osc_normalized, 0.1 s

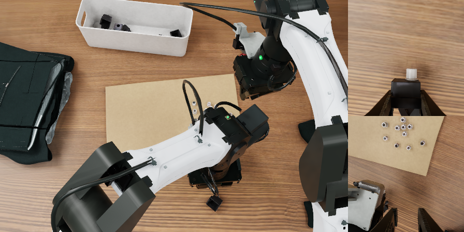R 396 -136 170, -10 22 -97, 29 -93 -24, 22. L 257 -64 37, -4 4 -100, 11 -99 -4, 25. Camera 6 -7 910, 42 2 -91, 1 -100 -2

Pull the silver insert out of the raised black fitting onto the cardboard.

[0.000, 0.000, 0.000, 0.000, 0.000, 0.000, 0.49, 0.009, 0.018, 0.033, -0.028, -0.017, -0.037, 0.99]
